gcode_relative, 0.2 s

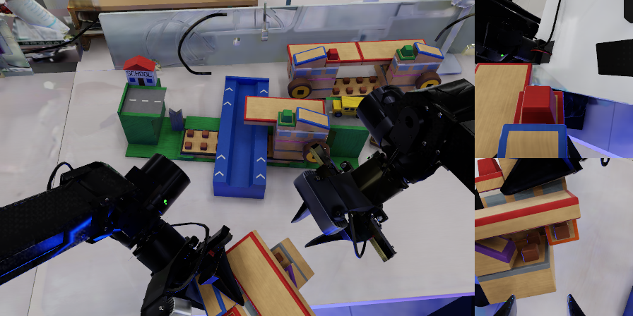R 224 -105 202, -25 67 -69, 90 43 10, 31. L 140 0 156, -49 -73 -47, -24 63 -74, 31. Camera -2 0 710, 56 -2 -83, -2 -100 1

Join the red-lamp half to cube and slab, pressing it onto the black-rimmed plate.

T1 G91 G1 X4.9 Y-30.2 Z-4.1 A0.0 B1.2 C-14.2 S31.8
T2 G91 G1 X31.8 Y6.8 Z14.4 A1.3 B4.3 C5.0 S0.0
